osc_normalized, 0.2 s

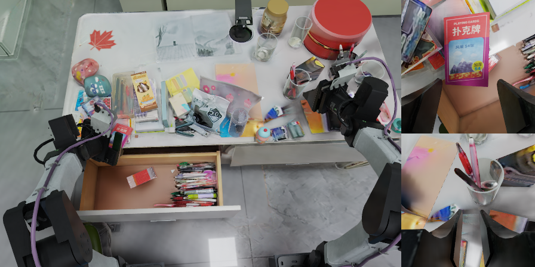R 490 -312 599, 85 36 -38, 33 -93 -12, 23. L 386 317 511, 57 -32 -76, -48 -88 1, 74. Camera 56 51 1362, 39 -2 -92, -6 -100 0

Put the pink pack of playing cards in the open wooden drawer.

[-0.168, 0.085, -0.047, -0.019, 0.039, 0.066, 0.26, 0.013, -0.007, -0.016, 0.000, 0.000, 0.000, -0.72]
